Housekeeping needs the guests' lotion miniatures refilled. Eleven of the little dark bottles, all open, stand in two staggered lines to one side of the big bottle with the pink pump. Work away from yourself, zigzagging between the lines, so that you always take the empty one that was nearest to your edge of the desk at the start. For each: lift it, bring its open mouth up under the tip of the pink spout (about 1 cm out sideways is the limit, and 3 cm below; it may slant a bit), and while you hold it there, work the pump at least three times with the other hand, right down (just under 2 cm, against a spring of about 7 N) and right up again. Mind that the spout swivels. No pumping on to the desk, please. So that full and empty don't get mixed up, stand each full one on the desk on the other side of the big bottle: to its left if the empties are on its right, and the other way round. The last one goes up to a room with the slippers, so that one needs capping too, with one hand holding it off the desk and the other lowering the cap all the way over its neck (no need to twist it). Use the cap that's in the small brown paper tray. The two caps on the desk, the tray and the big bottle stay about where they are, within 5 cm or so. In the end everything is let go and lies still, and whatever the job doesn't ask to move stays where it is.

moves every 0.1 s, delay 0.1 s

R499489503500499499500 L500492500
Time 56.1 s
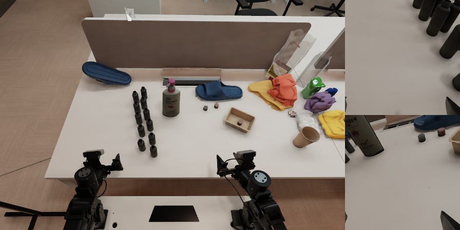C556 R559690327464529589591533526088 L433698329509542590597478501087

R499479506500498499500 L501484500500502501500
R495466513502495498490 L506483500501503502500
R492462519503493497490 L512488499502505502500
R491463520503493497494 L512493498501505502500
R489466522503492497488 L516492499501506503490
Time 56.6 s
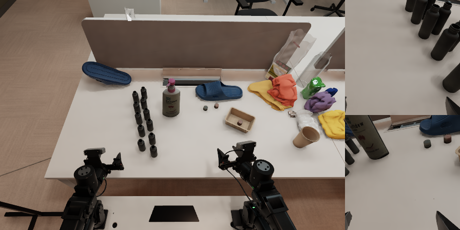C556 R557680332460533585590531531079 L436694328512542590598479496087

R486470525503491496489 L522492499502508504490
R485472527503491495494 L525491499503508504494
R484473528503491495487 L525490499504508504491
R482475529503490495488 L527489500505508503492
R481477529503490495493 L527490500505508503495
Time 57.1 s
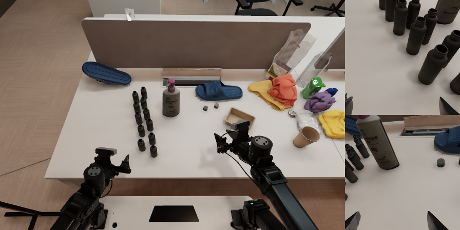C556 R550669344451536579587525542060 L448692327523542588597487481074

R481478529504490495487 L528490500505508503492
R481479529504490495488 L528490500505508502492
R480480529503489495494 L529489500506508502495
R479481529503489495487 L530489500506509502492
R479484527502489495487 L530489500506509502493
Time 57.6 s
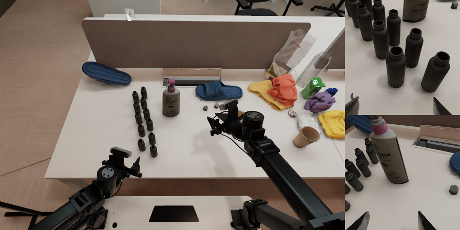C556 R541661359442538572581518556042 L462691326534540585594494465063

R479485527502489495493 L530488500506509502500
R479484527503489495487 L525489501505506501500
R478485526503489495487 L521489501505504500500
R478485525503490495493 L518490501504503499500
R478485525502490495488 L511491501503502499500
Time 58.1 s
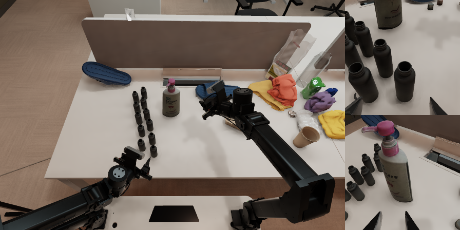C556 R530654373434541563572510569021 L474689325543538582589499454058

R477484525502490495489 L505493502
R477484523502490495495 L501495502
R477484521502492496500 L501494502
R479484519502493497500 L501495501
R481486515501495497500 L501496501
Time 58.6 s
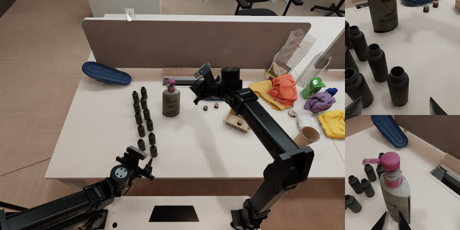C556 R519648386429544555562503578010 L475688326544537582588500453058

R485488511501496498500 L500497501
R491492506500497498500 L500497501
R494493505500498499490
R493493504500499500490
R492492504
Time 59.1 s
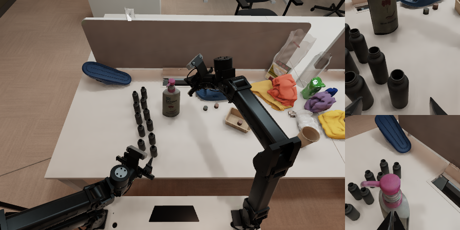C556 R513644391427545552558501581001 L476688326544536582588500453058

R493492503
R495492503501500499500
R496493503
R496493503
R496494503
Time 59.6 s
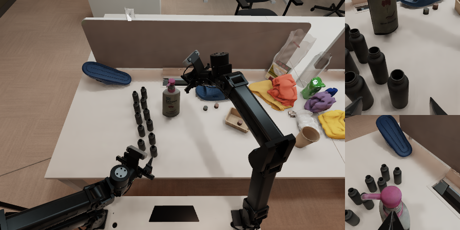C556 R510642393427545551557500582000 L476688326544536582588500453058

R498496501
R499497499
R500497499
R500496499
R500496499
R500497499
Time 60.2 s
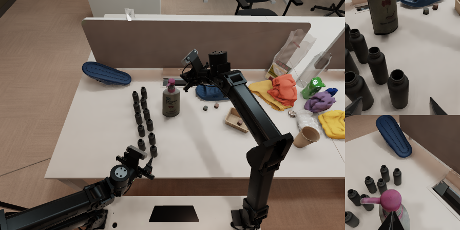C556 R509641394427546551557500582000 L476688326544536582588500453058

R500497499
R501498500
R501498500
R500498500
hold
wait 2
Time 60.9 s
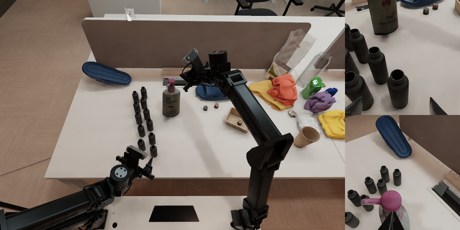C556 R509641394427546551558500582000 L476688326544536582588500453058

hold
R497500501500496500500 L502506503
R494500503501493501500 L504511507501500499500
R489504503500490501500 L507516511
R487508504499489500500 L508516513503500498500
R486512505500489500500 L509515514504501497500
R485515504500489500500 L508513514504501496500
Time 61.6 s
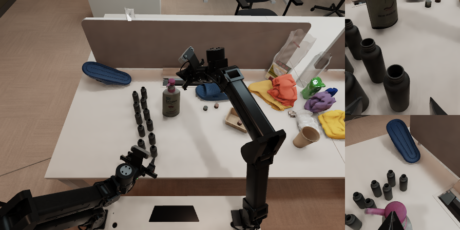C556 R505640395421544543548499588000 L478696330543537582588501453058

R486519504500492501500 L509513514504501496500
R488522504499494501500 L509514514504500496500
R492514503500497501500 L508513513503500497500
R495507501 L508509512503500497500
R497501500 L505503507502500497460
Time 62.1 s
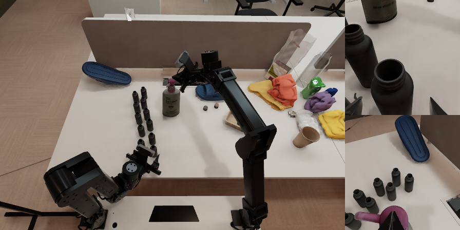C556 R501648397418544537541501591000 L481705336544534583588501453058

L501499502502500498460
L500497500501500499460
R499501500 L499499499500501500470
R499501500 L499500499500501500471
L499502498500500500471
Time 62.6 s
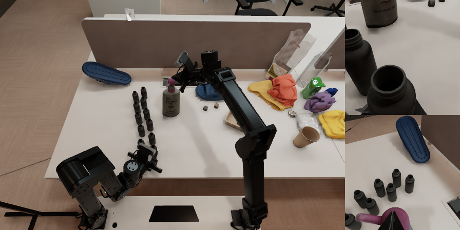C556 R500648397418544536540500591000 L482705338545532583588500453030

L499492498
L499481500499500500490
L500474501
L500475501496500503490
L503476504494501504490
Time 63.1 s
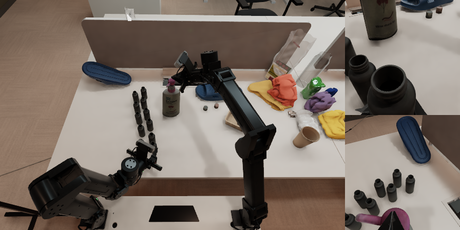C556 R500648397417543536540500592000 L483696339546530584588499453030

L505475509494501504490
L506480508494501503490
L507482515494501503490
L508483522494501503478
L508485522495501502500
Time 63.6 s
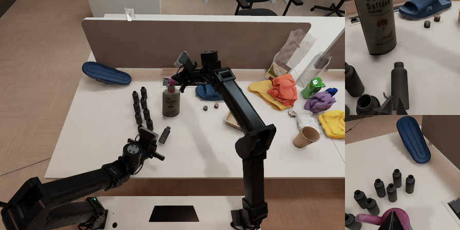C556 R500648397417543536540500592000 L486683345545537581588499452002

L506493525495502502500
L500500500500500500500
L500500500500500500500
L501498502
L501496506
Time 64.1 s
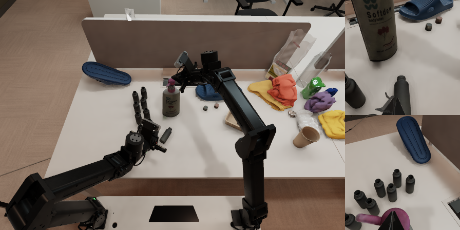C556 R500648397417543536540500592000 L487680350545540580587498451000

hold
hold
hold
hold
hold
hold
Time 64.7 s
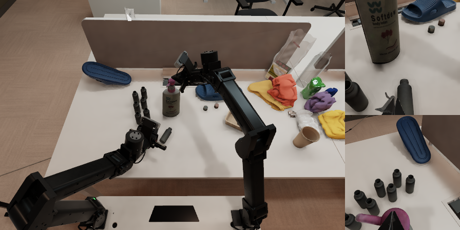C556 R500648397417543536540500592000 L487680351545540580588498452000

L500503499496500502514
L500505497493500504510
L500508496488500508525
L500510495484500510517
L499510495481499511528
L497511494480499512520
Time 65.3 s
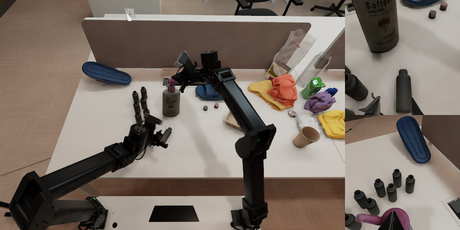C556 R500648397417543536540500592000 L487680351540555573588499452030

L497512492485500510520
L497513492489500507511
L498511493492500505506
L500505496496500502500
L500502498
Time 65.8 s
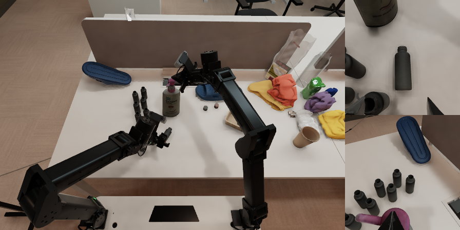C556 R500648397417543536540500592000 L487684349533572561588500453054

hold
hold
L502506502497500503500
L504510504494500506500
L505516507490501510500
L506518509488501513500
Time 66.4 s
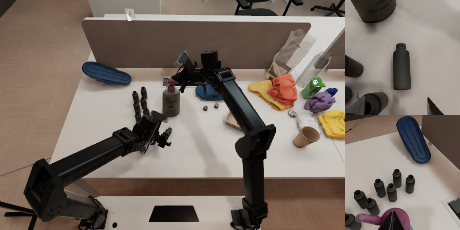C556 R500648397417543536540500592000 L488687350530577556588501452054

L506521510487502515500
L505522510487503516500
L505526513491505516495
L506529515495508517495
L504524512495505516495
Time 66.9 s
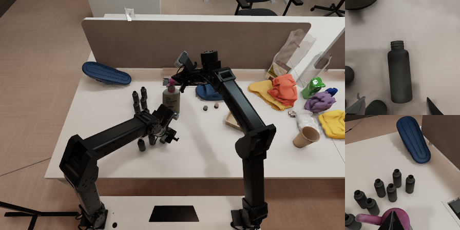C556 R500648397417543536540500592000 L493697357515591540584510447052

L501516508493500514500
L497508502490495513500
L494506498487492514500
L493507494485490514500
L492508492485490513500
